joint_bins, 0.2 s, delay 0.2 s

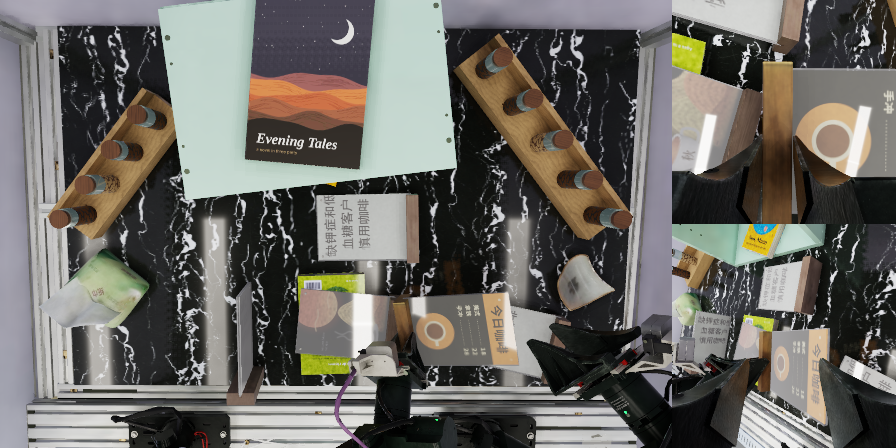R joints -30 72 74 -59 -54 -9, 286 -310 286, 68 55 -48, 20 -77 -60, 58. L joints -75 114 85 -30 -47 -83, 228 -127 113, 80 -14 -59, 16 -89 43, 23. Camera 516 4 1006, -10 -1 -100, 1 -100 1

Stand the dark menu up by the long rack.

128 130 130 125 128 127 171 128 128 127 128 127 127 0
